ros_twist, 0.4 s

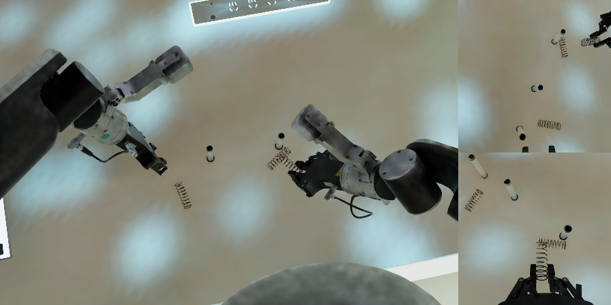R 401 -135 74, 42 46 -78, 67 -74 -7, 16. L 458 115 130, -6 -34 -94, -89 -41 20, 29. Camera 114 48 1079, 32 -6 -94, -19 -98 0

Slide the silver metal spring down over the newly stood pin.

right_twist: {linear: {x: 0.014, y: 0.130, z: 0.033}, angular: {x: 0.28, y: -0.24, z: 0.30}}
right_gripper: {position: 0.000}
left_twist: {linear: {x: -0.023, y: 0.002, z: 0.051}, angular: {x: -0.48, y: 0.16, z: -0.01}}
left_gripper: {position: 0.029}
